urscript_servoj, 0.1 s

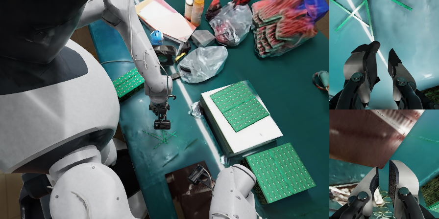R joints -4 -17 -21 -106 -70 -55 32, 321 -355 100, 0 0 -100, 94 34 0, 12. L joints 5 -73 34 -93 40 -25 -48, 302 79 40, 0 1 -100, -89 46 0, 10. Camera 105 -336 968, 22 40 -89, 88 -48 0
servoj([-0.0612, -0.3008, -0.3652, -1.8513, -1.2195, -0.9599, 0.5502]) # right
rq_move(229) # right
servoj([0.0865, -1.2696, 0.5908, -1.6172, 0.7061, -0.4401, -0.8306]) # left
rq_move(235) # left

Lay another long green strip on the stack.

rq_move(232) # right
servoj([0.1059, -1.2887, 0.5771, -1.5845, 0.6771, -0.4174, -0.8457]) # left
rq_move(232) # left
